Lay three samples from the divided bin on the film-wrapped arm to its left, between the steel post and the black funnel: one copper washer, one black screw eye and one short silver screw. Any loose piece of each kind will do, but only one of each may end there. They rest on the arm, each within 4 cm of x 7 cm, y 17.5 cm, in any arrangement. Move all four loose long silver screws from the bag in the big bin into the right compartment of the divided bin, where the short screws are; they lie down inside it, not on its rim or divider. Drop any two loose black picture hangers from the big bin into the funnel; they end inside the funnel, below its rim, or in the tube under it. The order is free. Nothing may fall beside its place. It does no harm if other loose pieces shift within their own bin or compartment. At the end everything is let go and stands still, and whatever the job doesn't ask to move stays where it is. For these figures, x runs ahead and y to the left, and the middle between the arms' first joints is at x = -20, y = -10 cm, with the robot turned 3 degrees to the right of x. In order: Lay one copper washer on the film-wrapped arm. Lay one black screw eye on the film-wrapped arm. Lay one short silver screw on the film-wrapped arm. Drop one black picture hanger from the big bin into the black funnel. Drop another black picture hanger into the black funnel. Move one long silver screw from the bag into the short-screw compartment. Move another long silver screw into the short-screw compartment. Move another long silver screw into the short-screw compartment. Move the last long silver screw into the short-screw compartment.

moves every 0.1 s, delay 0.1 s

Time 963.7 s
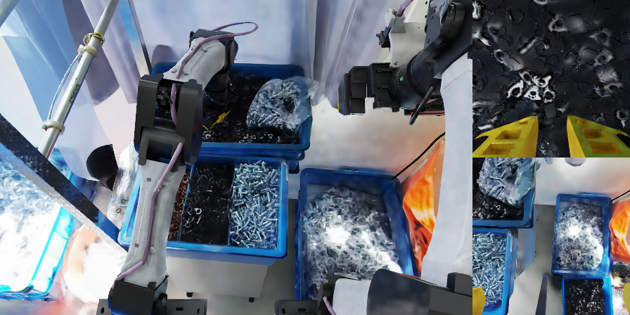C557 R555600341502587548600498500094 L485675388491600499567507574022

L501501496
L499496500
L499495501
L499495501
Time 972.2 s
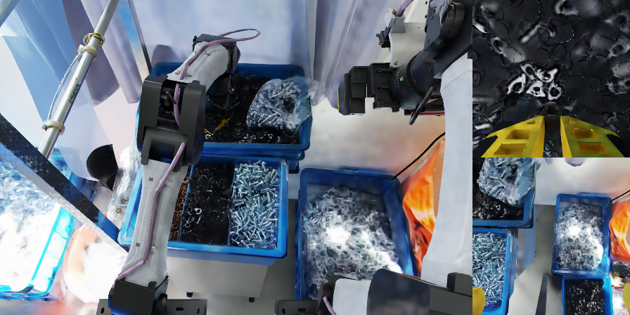C557 R555600341502587548600498500094 L484676386491599496568509573012

L501492501
L500493502
L500493502
L500494502
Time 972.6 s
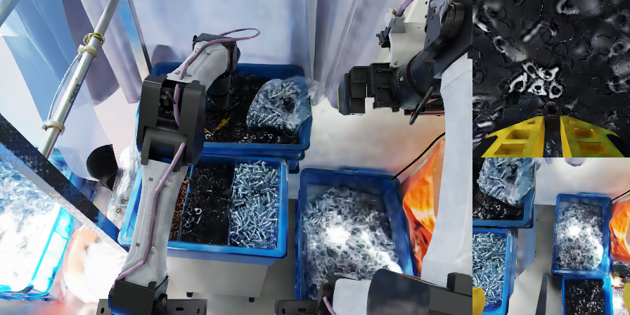C557 R555600341502587548600498500094 L484675387491600497568508573012

L500497501
hold
L500502500
L500502500
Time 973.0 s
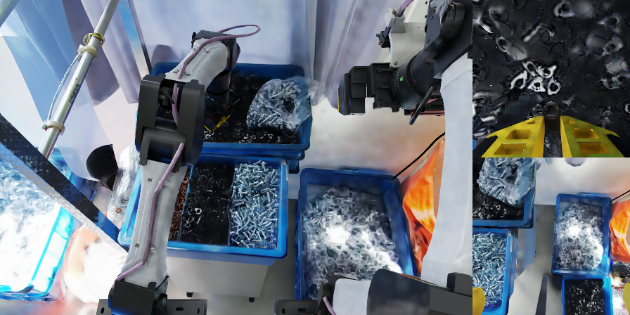C557 R555600341502587548600498500094 L484674387491600498567508574012

L500502500
L499502500
L500502500
hold
L500502500
L500502500
L500502500
L498494499500503502500
L497485498500506504500
L492472494501512508500
L488459492502517510500
L479453488503521512500
L471453484502524514500
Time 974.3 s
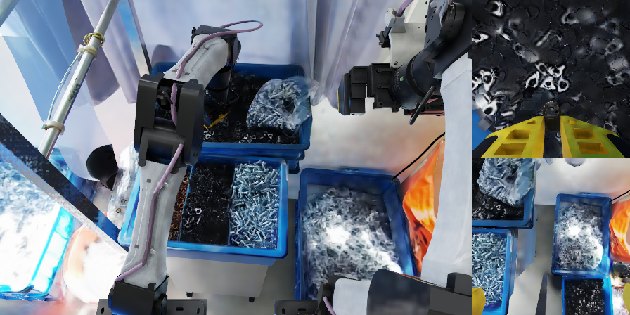C557 R555600341502587548600498500094 L482666386484599501574511566012

L464467481499525516500
L461480483497525516500
L458493484495523516500
L453498487496521514500
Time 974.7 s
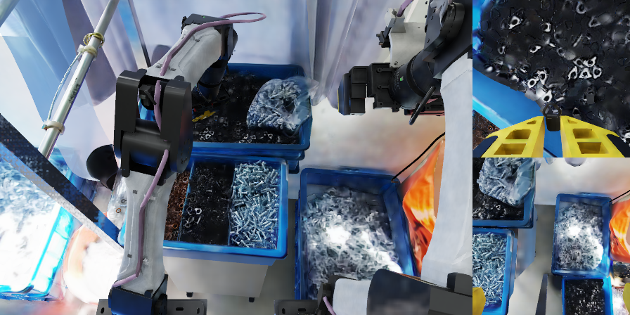C557 R555600341502587548600498500094 L471657377469595504585526545012

L455498491498518512500
L455495493500518511500
L457493495501519511500
L459494494501518511500
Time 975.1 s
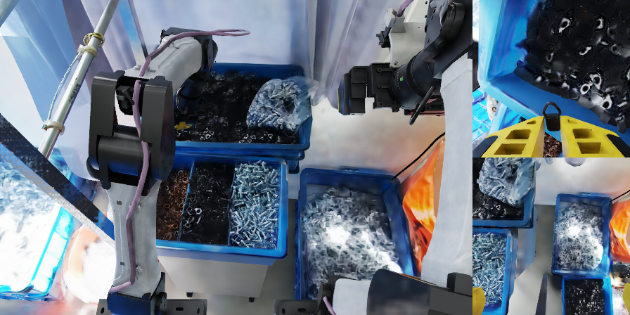C557 R555600341502587548600498500094 L459657371462592505588535532012

L458494495501518511500
L457495494501519512500
L458496495501518511500
L457496496500520513500
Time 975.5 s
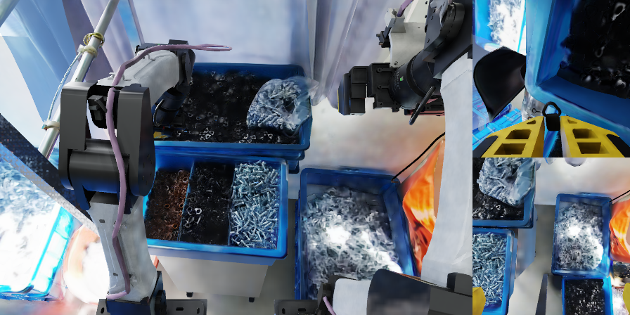C557 R555600341502587548600498500094 L444656364453588509588545516012

L457497497500522514500
L469498502500518511500
L468502502502512511500
L466506503504508512500
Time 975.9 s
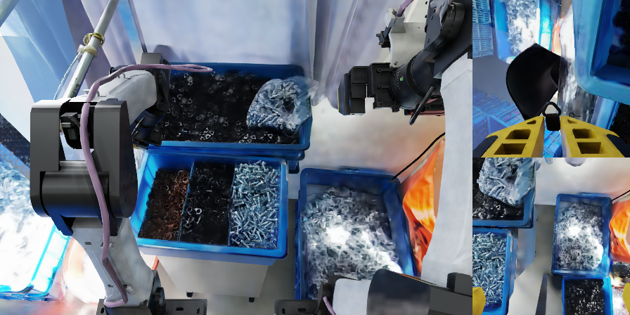C557 R555600341502587548600498500094 L435657361448584514585552503012

L468508500504505511500
L466511500504503513500
L469511504506503514500
L473510505506502513500
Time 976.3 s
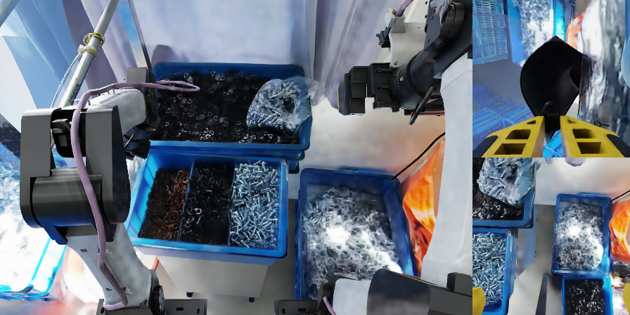C557 R555600341502587548600498500094 L426663357440578515579561500012

L477510506506502510500
L480508510507501507500
L483511509506501505500
L486511507504501504500
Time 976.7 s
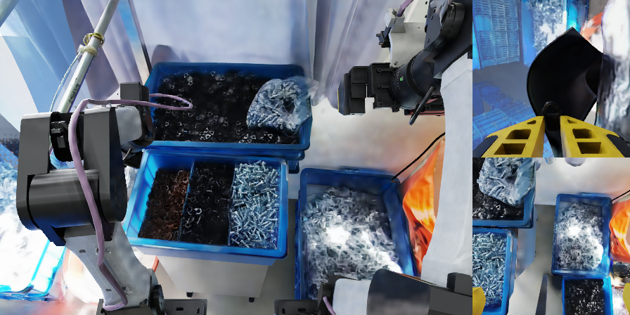C557 R555600341502587548600498500094 L420666356435574518575566502012

L489512507502501503500
L491513506
L492515504
L492516502
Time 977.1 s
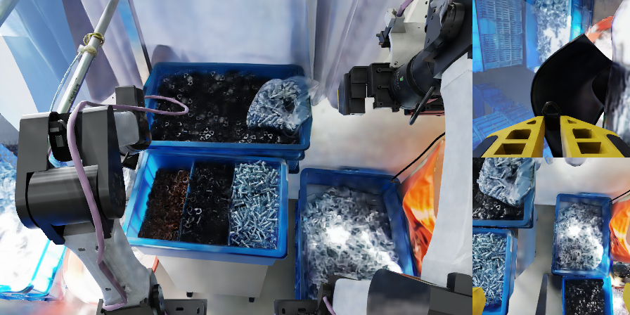C557 R555600341502587548600498500094 L418668357434572520574567503012

L493517501
L493517502
L494514502
L495511502
